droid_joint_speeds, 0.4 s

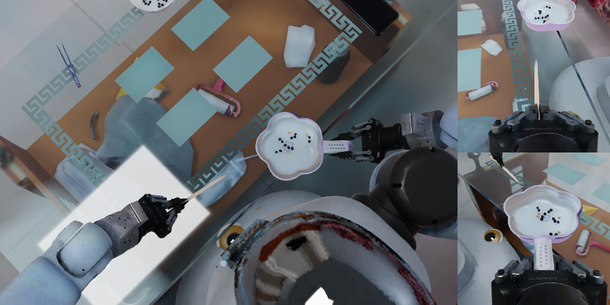R joints -143 61 66 122 15 7 -42, 116 -297 40, 49 50 -72, 70 -71 -1, 28. L joints -27 -41 102 -115 -45 8 19, 259 14 32, -12 -64 -76, -98 19 0, 4. Camera 110 30 1219, 13 -13 -98, -70 -71 0

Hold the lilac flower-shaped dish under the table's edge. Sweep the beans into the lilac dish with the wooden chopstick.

[0.28, -0.22, -0.07, 0.02, 0.08, -0.34, 0.05, 1.00, 0.11, -0.02, -0.01, 0.08, 0.04, -0.06, -0.04, 1.00]
